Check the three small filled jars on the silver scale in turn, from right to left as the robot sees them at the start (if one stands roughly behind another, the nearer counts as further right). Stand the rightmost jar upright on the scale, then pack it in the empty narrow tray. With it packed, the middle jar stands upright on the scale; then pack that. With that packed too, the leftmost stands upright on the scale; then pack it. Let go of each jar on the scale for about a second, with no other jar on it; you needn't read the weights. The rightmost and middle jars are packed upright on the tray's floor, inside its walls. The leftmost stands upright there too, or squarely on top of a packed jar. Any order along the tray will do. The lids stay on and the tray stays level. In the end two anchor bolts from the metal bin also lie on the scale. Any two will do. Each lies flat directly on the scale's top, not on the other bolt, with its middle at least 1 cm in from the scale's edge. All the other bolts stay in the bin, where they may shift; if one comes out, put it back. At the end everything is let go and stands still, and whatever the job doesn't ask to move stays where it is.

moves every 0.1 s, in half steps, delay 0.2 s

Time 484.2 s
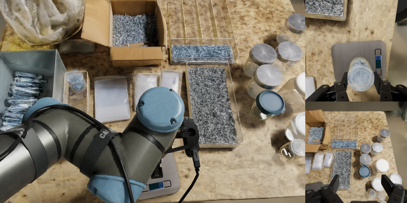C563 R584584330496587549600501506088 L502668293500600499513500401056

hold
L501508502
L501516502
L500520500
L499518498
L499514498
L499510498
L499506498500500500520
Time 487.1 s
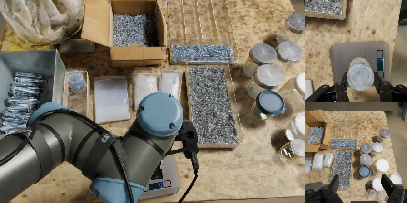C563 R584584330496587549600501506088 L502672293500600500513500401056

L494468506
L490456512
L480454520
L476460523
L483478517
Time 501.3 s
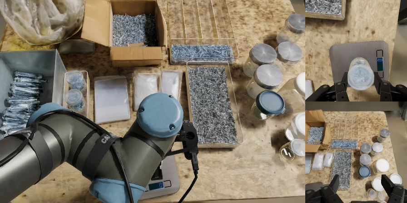C563 R584584330496587549600501506088 L502672293500600500512500401055

L487456511
L478454514
L472460516
L481478511
L492490507
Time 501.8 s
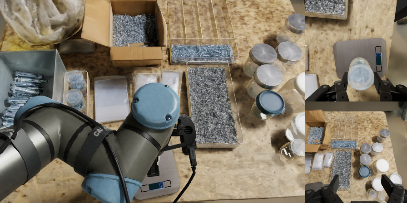C563 R584584330496587549600501506088 L499665294500600500512500401055

hold
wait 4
L490496512
L461494539
L417488572
L376482598
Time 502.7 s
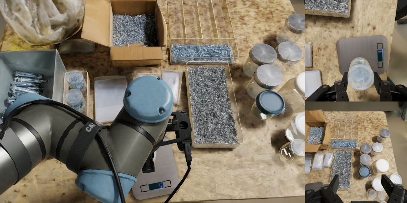C563 R584584330496587549600501506088 L496663296500600500512500401055

L342478603
L322478597
L314478579
L326480560
L354482537
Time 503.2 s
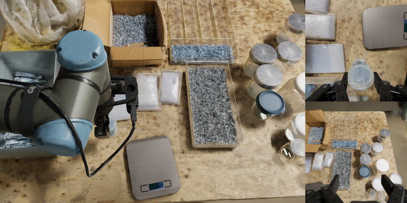C563 R584584330496587549600501506088 L465660316500600500512500401055

L407488520
L458494507
L490498501
hold
hold
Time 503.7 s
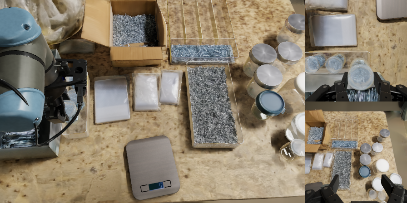C563 R584584330496587549600501506088 L441657323500600500512500401055

hold
L497512499
L496524499
L496522499
L500524500
L500526500
L502536499
L500534500
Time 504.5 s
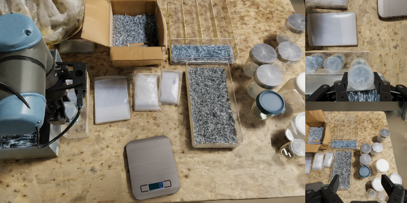C563 R584584330496587549600501506088 L441661323500600500512500401055

L500536500
L500536500
L501536497
L501528497
L501526497
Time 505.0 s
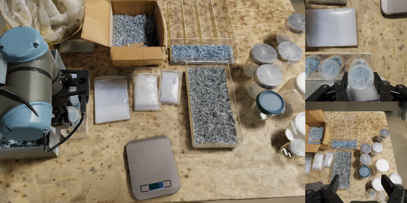C563 R584584330496587549600501506088 L441668323500600500512500401055

L500526500
L500526500
L500520500
L500514500
L501510497
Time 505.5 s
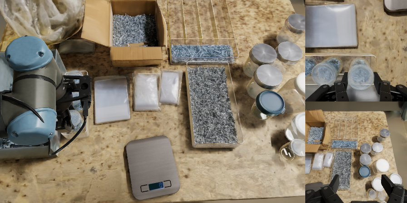C563 R584584330496587549600501506088 L441674323500600500512500401055

L501506497500500500514
L501504497500500500508
L500502500500500500508
hold
L500486500
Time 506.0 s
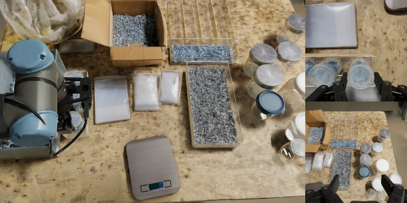C563 R584584330496587549600501506088 L441675323500600500512500401062

L500470500
L496440499
L490426501
L456416501500500500463
L426420501500500500463
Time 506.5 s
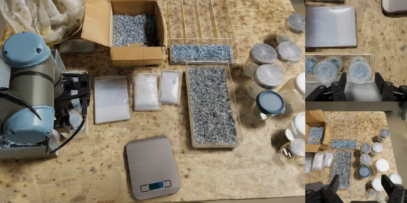C563 R584584330496587549600501506088 L440669323500600500512500401063

L399424498500500500464
L399426498500500500480
L397428498
L397428498
L406438499
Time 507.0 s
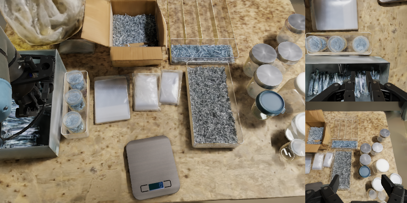C563 R584584330496587549600501506088 L423652323500600500512500401026

L416444498
L453468500
L478484499
hold
hold
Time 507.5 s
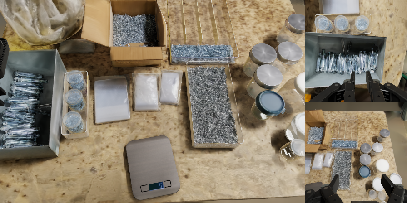C563 R584584330496587549600501506088 L406640322500600500512500401026

hold
L496514506500504500500
L481552517500516500500
L464604530500530500500
L452642532500540500500
L456652524500544500500
L464634511500540500500
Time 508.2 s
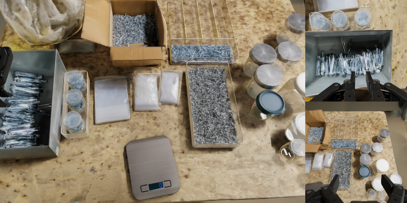C563 R584584330496587549600501506088 L402651326500600500500500400026

L480594503498528501500
L491544499500512500500
L497514499
hold
hold
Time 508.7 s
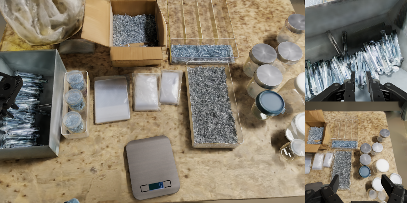C563 R584584330496587549600501506088 L396673328500600500478500402026

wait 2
L500512500
L500524500
L500526500
L502524499
L500524500
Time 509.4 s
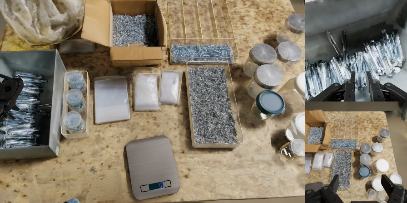C563 R584584330496587549600501506088 L396675328500600500478500402026

L502524499
L500518500
L502512499
L500508500
L502506499497500499474
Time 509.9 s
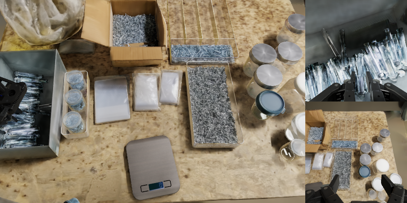C563 R584584330496587549600501506088 L396680328500600500478500402026

L500504500497500499474
L500502500500500500475
L500500500500500500488
L500500500500500500488
L500500500500500500488
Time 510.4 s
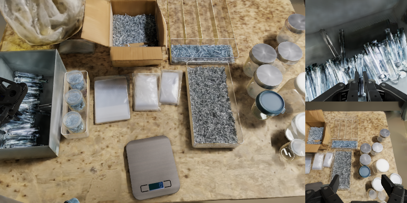C563 R584584330496587549600501506088 L396681328500600500478500402012

L500484500
L500468500
L506438498
L510422499
L541412485
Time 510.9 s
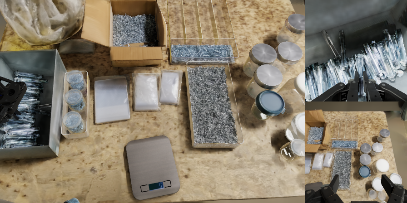C563 R584584330496587549600501506088 L396677328500600500478500402012

L572418474
L595420464
L598426461
L598428461
L599428462
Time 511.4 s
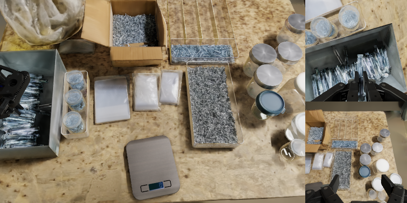C563 R584584330496587549600501506088 L409660323500600500478500402012

L588432466
L578440470
L545464482
L519484493
hold
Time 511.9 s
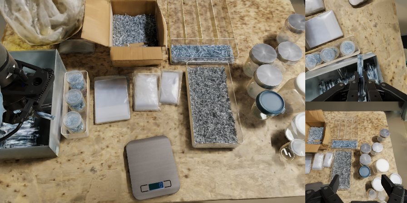C563 R584584330496587549600501506088 L428646315500600500478500402012

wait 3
L511504502
L544518505501500496490
L594540507502500493490
L642564498503500486490
L679578483503500484490
L700584458500500481490
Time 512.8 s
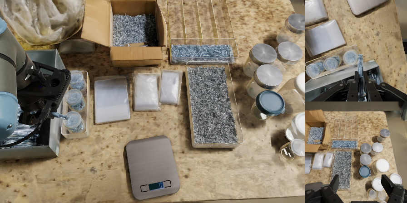C563 R584584330496587549600501506088 L439649316503600501478502402012

L709586430496502482490
L700582405493502481490
L677574390492502484490
L646562386490500484490
L607548400490500489490
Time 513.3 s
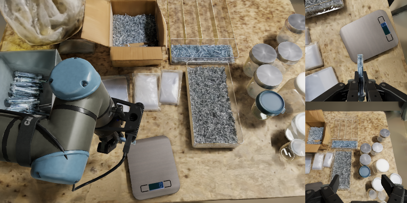C563 R584584330496587549600501506088 L483667303516599500478503403012

L565530432494500494490
L529514468
L507504489
hold
hold
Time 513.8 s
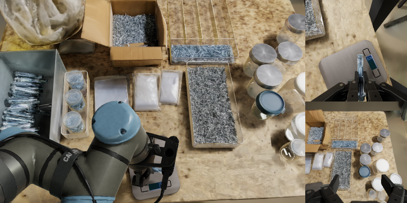C563 R584584330496587549600501506088 L501675287522597495478500402012

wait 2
L500514500
L500524500
L500534500
L500524500
L500524500
L500524500
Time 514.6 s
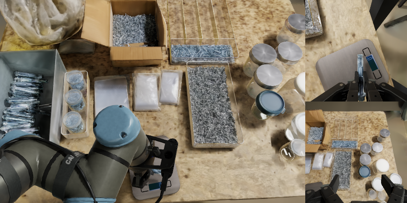C563 R584584330496587549600501506088 L501679287522597495478500402012

L499524498
L500518500
L500512500
L500510500
L500506500500500500514
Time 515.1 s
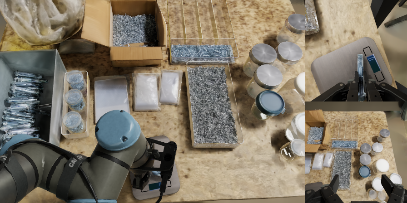C563 R584584330496587549600501506088 L501683287522597495478500402012

L500504500500500500514
L500502500500500500514
L500502500500500500506
hold
hold
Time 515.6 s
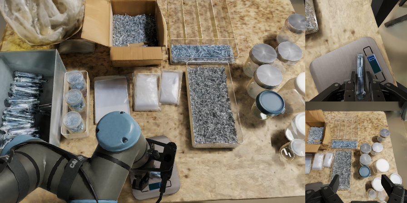C563 R584584330496587549600501506088 L501684287522597495478500402026

L500484500
L500470500
L488444508
L478432514
L448424531
L429428540
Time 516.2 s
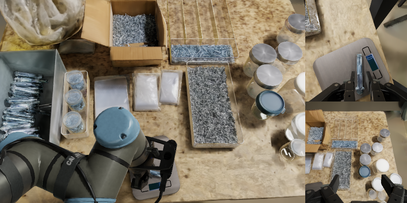C563 R584584330496587549600501506088 L500678287522597495478500403026

L414430550
L414430550
L413430548
L413430548
L413428548
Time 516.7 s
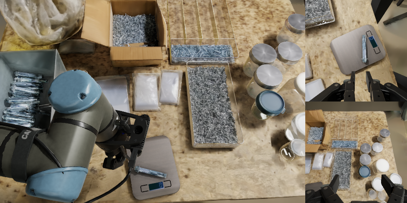C563 R584584330496587549600501506088 L483663296522597495478500403026

L412430551
L411430549
L411432549
L420436543
L429444538
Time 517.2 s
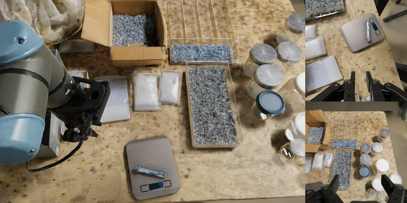C563 R584584330496587549600501506088 L463647307522597495478500403026

L461468522
L483486510
hold
hold
hold
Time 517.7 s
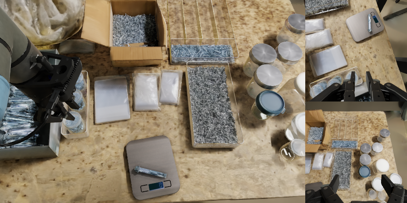C563 R584584330496587549600501506088 L453639313522597495478500402026

L486508514499496503500
L449528548500488506500
L394558589500476513500
L342588618500464519500
L308612622500456523500
L292624608500454523500
L299622580499458522500
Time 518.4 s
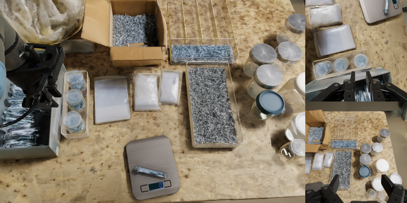C563 R584584330496587549600501506088 L433650329514599498494499400026

L332604552500464519500
L389570527500476513500
L449532512500488506500
L488508502
hold
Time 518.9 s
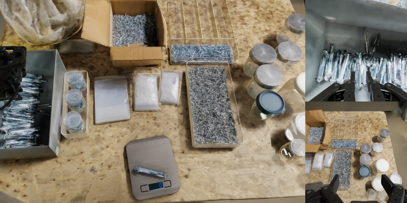C563 R584584330496587549600501506088 L396672343500600500521500402026

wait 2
L498512501
L494524502
L494528502
L496528499
L499528498
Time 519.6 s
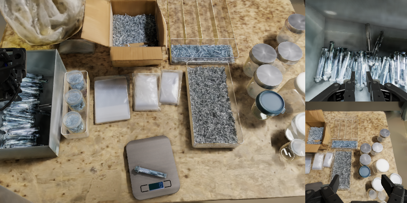C563 R584584330496587549600501506088 L395675344500600500522500402026

L499526498
L499520498
L499512498
L499510498
L499506498500500500474
